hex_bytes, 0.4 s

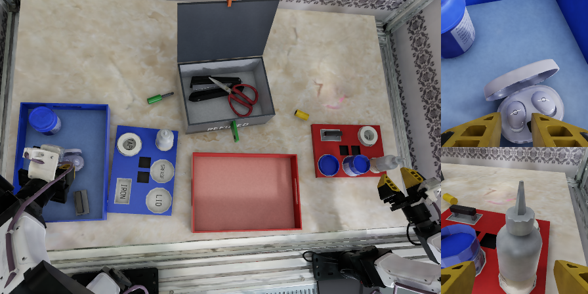R 642 780 117, -30 21 93, 95 -1 30, 59. L -234 822 122, 20 72 67, 97 -6 -23, 21. Camera 860, 18 96 22, 98 -19 0

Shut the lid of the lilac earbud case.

80080080080080080059A81980276380C8097F5CA8
